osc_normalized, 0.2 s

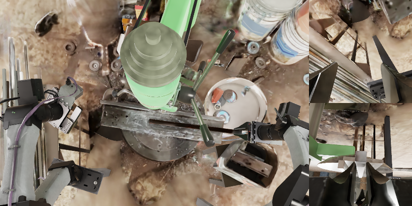R 344 -258 32, 0 38 -93, -98 -16 -6, 17. L 199 376 133, 38 -16 -91, -38 -92 0, 75. Camera 119 24 965, 25 8 -96, 29 -96 0

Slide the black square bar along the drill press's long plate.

[0.003, 0.001, 0.000, -0.005, 0.003, 0.001, 1.00, 0.000, 0.000, 0.000, 0.000, 0.000, 0.000, -0.75]
